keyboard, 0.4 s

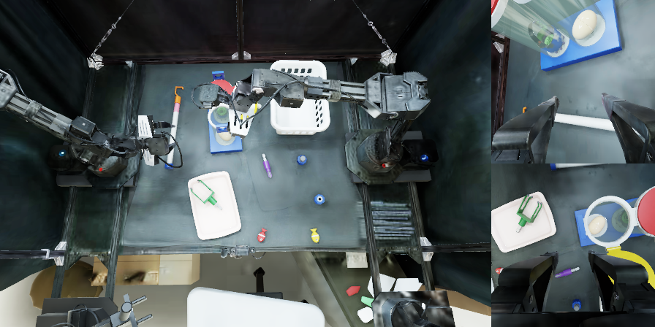R -37 767 347, -31 95 -3, 11 6 99, 36. L -238 880 364, 64 63 43, 5 53 -85, 46. Camera 1021, 0 96 29, 100 0 0

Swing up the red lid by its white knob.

R> a19 r10 w55 i1 q3 j4 x1 L> a5 f9 s7 i5 e5 j8 x1
